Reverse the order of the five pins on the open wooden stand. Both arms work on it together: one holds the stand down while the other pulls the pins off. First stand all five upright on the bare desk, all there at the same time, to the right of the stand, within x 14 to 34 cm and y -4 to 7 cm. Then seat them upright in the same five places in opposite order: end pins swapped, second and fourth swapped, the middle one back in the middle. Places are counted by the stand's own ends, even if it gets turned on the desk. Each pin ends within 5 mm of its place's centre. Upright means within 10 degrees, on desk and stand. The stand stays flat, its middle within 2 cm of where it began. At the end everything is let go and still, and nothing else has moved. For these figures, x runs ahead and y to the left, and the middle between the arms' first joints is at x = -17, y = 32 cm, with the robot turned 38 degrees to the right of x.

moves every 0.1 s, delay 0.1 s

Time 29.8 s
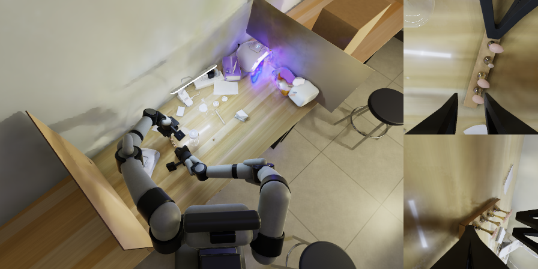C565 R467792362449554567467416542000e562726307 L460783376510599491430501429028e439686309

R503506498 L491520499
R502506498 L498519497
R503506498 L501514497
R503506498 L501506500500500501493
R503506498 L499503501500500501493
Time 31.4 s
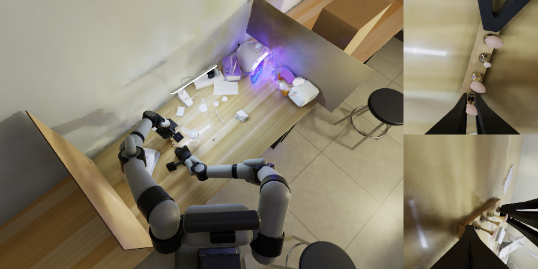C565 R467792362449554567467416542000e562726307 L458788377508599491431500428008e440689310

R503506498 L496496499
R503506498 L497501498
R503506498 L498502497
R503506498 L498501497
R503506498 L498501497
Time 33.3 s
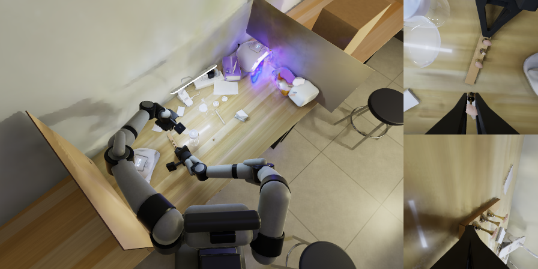C565 R467792362449554567467416542000e562726307 L464762375509599492434499425008e436672305

R503506498 L559477487501485500500
R503506498 L564491485502481500500
R503506498 L568499485503479499500
R503506499 L567513485503478498500
R503506498 L563523486503478498500
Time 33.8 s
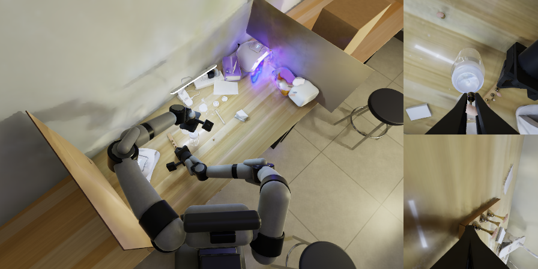C565 R467792362449554567467416542000e562726307 L494755369511599497462501407008e442665305

R503506498 L553540488502481499500
R503506498 L545553488501484499500
R503506498 L531560493501490498500
R503506498 L517563495501494498500
R503506498 L505551499e514533506
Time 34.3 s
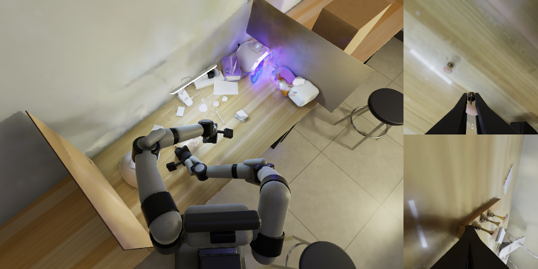C565 R467792362449554567467416542000e562726307 L515778364513599503490504401008e454680314

R503506498 L502538501e512523503
R503506498 L505520502
R503506498 L505511501
R503506498 L504504503502502500520
R503506498 L502500505502501500520
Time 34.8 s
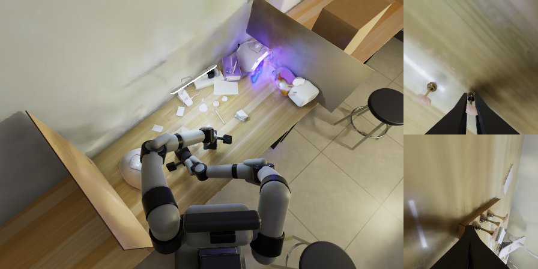C565 R467792362449554567467416542000e562726307 L515792363512599502492503400011e458690316

R503506498 L502499504502501499514
R503506498 L502500502
R503506498 L501500502
R503506498 L501500503
R503506498 L500499503
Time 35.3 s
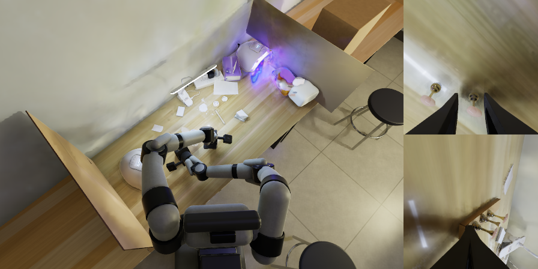C565 R467792362449554567467416542000e562726307 L515792364513599503492504400027e458690316

R503506498 L500494502
R503506498 L500489501
R503506498 L500473501
R503506498 L499459501500501500500
R503506498 L492443503499505500500
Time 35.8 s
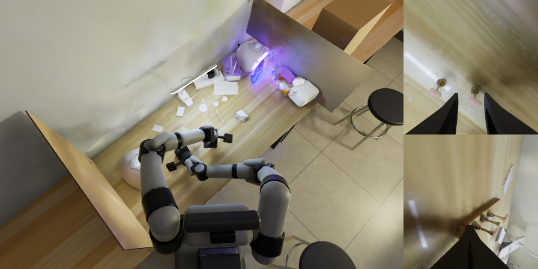C565 R467792362449554567467416542000e562726307 L516786364513599504490506401027e456686315

R503506498 L485435505499508499500
R503506498 L469440509499512498500
R503506498 L455448510499515497500
R503506498 L440462512499517498500
R503506498 L433472513499517498500
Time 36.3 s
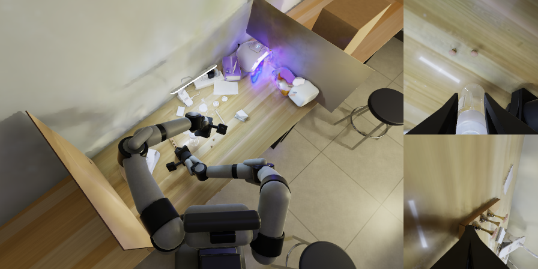C565 R467792362449554567467416542000e562726307 L505759366519598499469505405027e445667308

R503506498 L429486512499515498500
R503506498 L429494512499514498500
R503506498 L434513510498511499500
R503506498 L440526510498509499500
R503506498 L457547504498505499500
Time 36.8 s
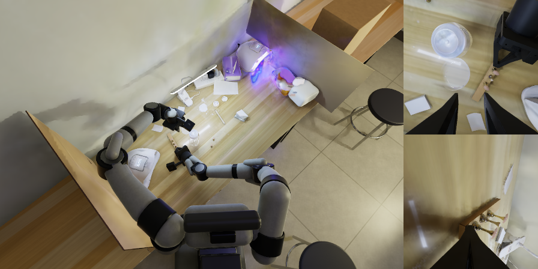C565 R467792362449554567467416542000e562726307 L471756372521598493445506417027e433667300

R503506498 L471559500
R503506498 L490555499
R503506498 L503545499
R503506498 L507528501
R503506498 L506519502
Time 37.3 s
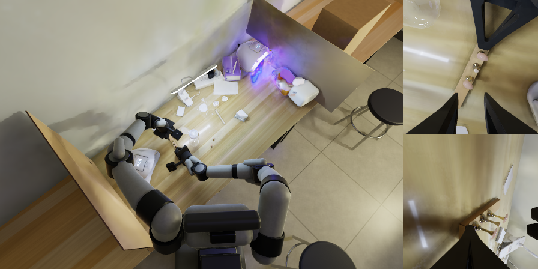C565 R467792362449554567467416542000e562726307 L460780371521597490443504418027e433682305

R503506498 L503508502
R503506498 L503501502
R503506498 L503499501
R503506498 L503499502
R503506498 L503499502
R503506498 L503499502
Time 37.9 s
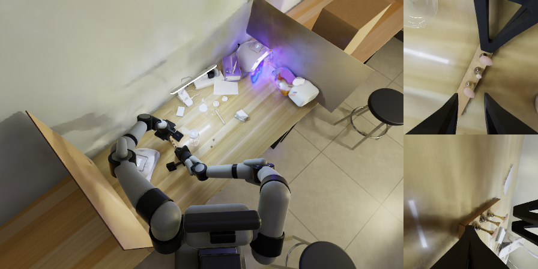C565 R467792362449554567467416542000e562726307 L460783372521597490443504418027e434685306

R503506498 L502499501
R503506498
R503506498
R503506498
R503505498
R503506498
R503506498
R503506498 L498508499
R503506498 L497516499
R503506498 L499519498
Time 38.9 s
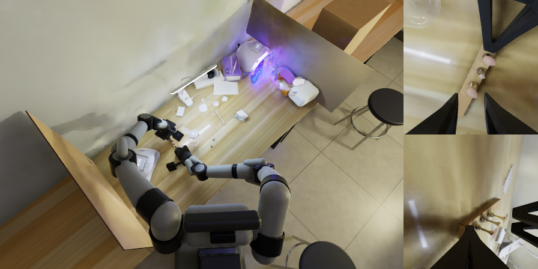C565 R467792362449554567467416542000e562726307 L460784372521597491443505418027e435685306

R503506498 L502516498
R503506499 L503508499499501500493
R503506498 L503504500500501500493
R503506498 L502501500500501500482
R503506498 L501500500500500500487
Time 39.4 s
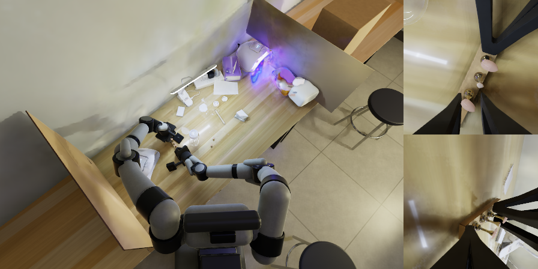C565 R467792362449554567467416542000e562726307 L460790372520597490442504418016e436689307

R503506498 L501500499499500499495
R503506498
R503506498
R503506498
R503506498 L499499498499500501500
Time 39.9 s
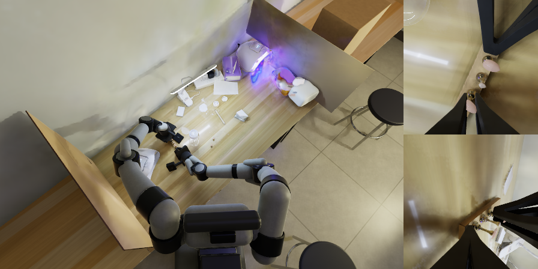C565 R467792362449554567467416542000e562726307 L460790372521597491442505418008e436689307

R503506498 L498497497
R503506498 L497492498
R503506498 L498487499
R503506498 L498490499
R503506498 L498495500
R503506498 L496500499
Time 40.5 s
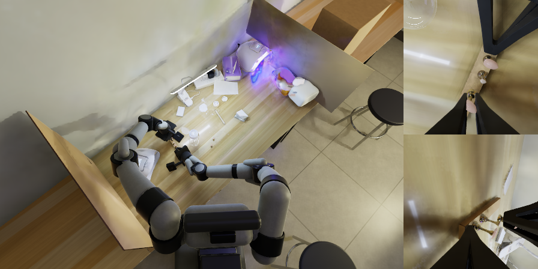C565 R467792362449553567467416542000e562726307 L461786372521597491442505419008e435687307

R503506498 L496501498
R503506498 L496501498
R503506498 L497500499
R503506499
R503506499
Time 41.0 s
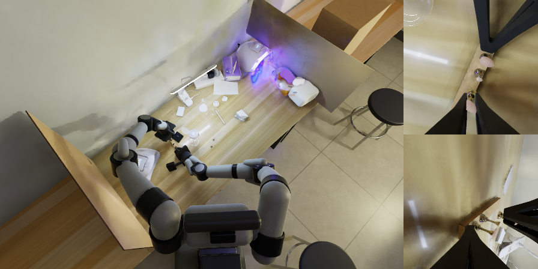C565 R467792362449553567467416542000e562726307 L460786372521597490442504418008e435686306

R503506498
R503506498
R503506498
R503506498
R503506498
R503506498 L500486500
R503506499 L500472500
R503506498 L502450502501498500500
R503506498 L503438502501496501500
R503506498 L519439502502490501500
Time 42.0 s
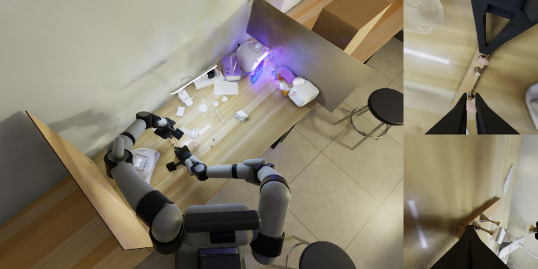C565 R467792362449554567467416542000e562726307 L461773371521597489444503417008e433678304

R503506498 L533444504502484500500
R503506498 L553464504501479499500
R503506498 L562480508501475500500
R503506498 L569497511502475500500
R503506498 L573505511501478499500
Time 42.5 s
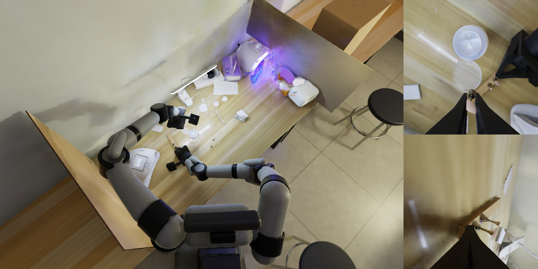C565 R467792362449554567467416542000e562726307 L481754374522598499479504402008e436665302

R503506498 L571515513501483499500
R503506498 L570522515502487498500
R503506498 L559539513501494499500
R503506498 L551550510
R503506498 L533559507
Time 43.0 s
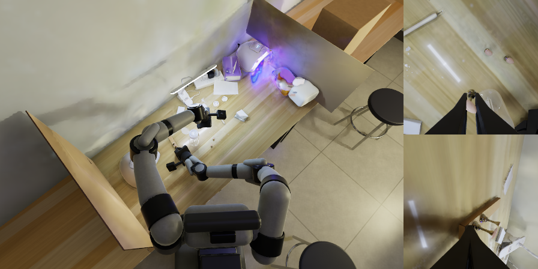C565 R467792362449554567467416542000e562726307 L510766381521598504503504400008e454676314

R503506498 L521561504
R503506498 L511550501
R503506499 L507537501
R503506498 L507519503
R503506498 L508510503
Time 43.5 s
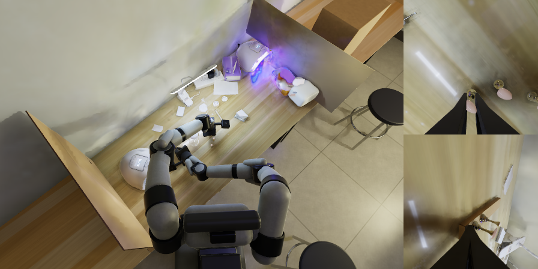C565 R467792362449554567467416542000e562726307 L516791381521598503503503400008e465693317

R503506498 L505503503502500498520
R503506498 L504501504502500498520
R503506498 L503500503502500499514
R503506498 L503499504
R503506498 L502499504
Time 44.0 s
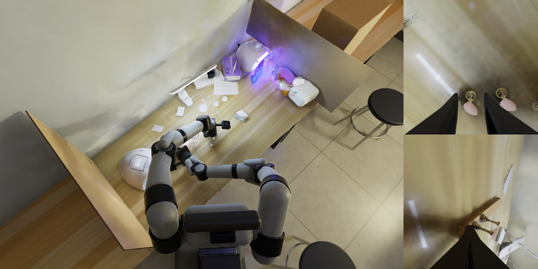C565 R467792362449554567467416542000e562726307 L517792382522598504502504400027e466695318

R503506498 L502499503
R503506498 L502499502
R503506498 L502494502
R503506498 L501488501
R503506498 L500472500500502500500
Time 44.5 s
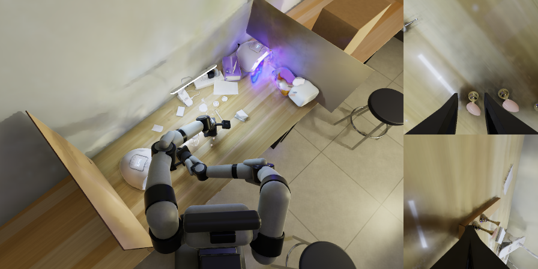C565 R467792362449554567467416542000e562726307 L517791382522597505502505400027e465694317

R503506498 L497458501500503500500
R503506498 L488444499500510501500
R503506498 L480438496501516501500e476449491
R503506498 L462444492502524501500
R503506498 L449452489502527501500
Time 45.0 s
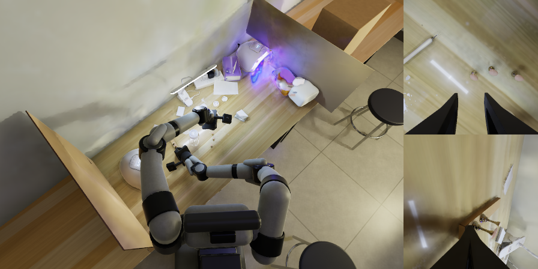C565 R467792362449554567467416542000e562726307 L515767381525597503483507402027e457679315

R503506498 L435466487503530502500
R503506498 L429475486503531502500
R503506498 L427486484502530502500
R503506499 L427493484501529502500
R503506498 L431512486501524502500
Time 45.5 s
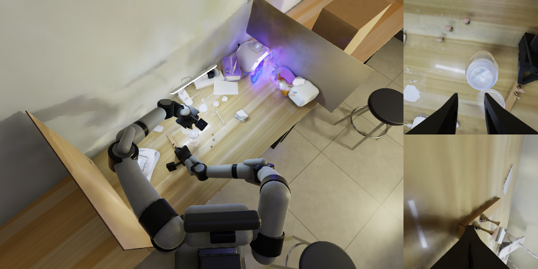C565 R467792362449554567467416542000e562726307 L487752373524597494433512427027e440667305

R503506498 L434528488501519502500
R503506498 L456548490500512500500
R503506498 L473558493499506499500
R503506498 L491556494
R503506498 L501547495
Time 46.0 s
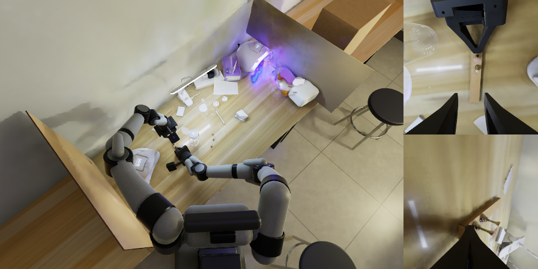C565 R467792362449554567467416542000e562726307 L462771368519598490417510445027e434676304

R503506498 L505531499
R503506498 L504520501
R503506498 L502509500
R503506498 L502502500
R503506498 L502500500
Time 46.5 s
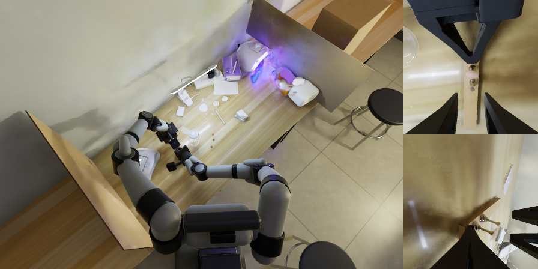C565 R467792362449554567467416542000e562726307 L462783368520597489416511446027e437685307

R503506498
R503506498
R503506498
R503506498
R503506498
R503506498
R503506498
R503506498
R503506498
R503506498
R503506498 L499508498
R503506498 L498516497
R503506498 L498519497
R503506498 L500516498
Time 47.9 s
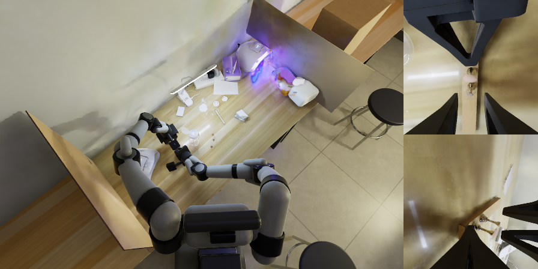C565 R467792362449553567467416542000e562726307 L462786367520597489416511447027e437686308

R503506498 L502508500500499500493
R503506498 L502504500500500500493
R503506498 L501502501500500500482
R503506498 L500502501500499500487
R503506498 L500500500500499500494
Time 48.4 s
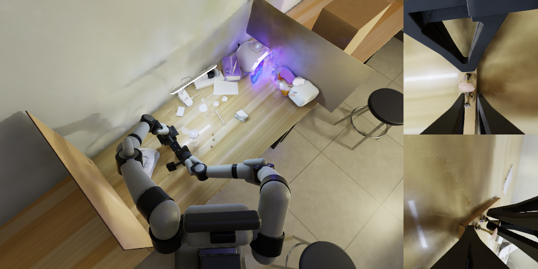C565 R467792362449553567467416542000e562726307 L462790367520597489416511447011e438689308

R503506498
R503506498
R503506498 L497501500
R503506499 L497499499
R503506498 L497496498500499502500
R503506498 L497491499
R503506498 L498487499
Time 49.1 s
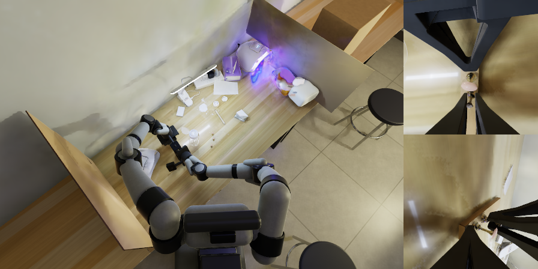C565 R467792362449553567467415542000e562726307 L463789367520597490417511446008e438688308

R503506499 L498490500
R503506498 L498496500
R503506498 L499500498
R503506498 L499501498
R503506498 L499501498
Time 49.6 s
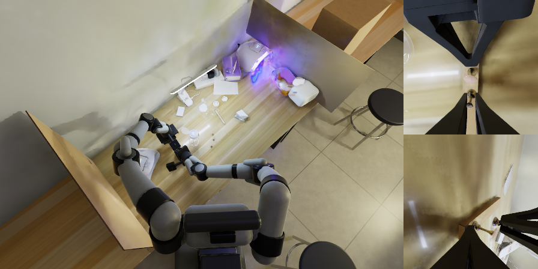C565 R467792362449553567467415542000e562726307 L462786367519598490417511446008e437686307

R503506498
R503506498
R503506498
R503506498
R503506498
R503506498
R504506498
R504506498
R503506498 L500486500
R503506499 L500473500
R503506499 L502451504501499500500
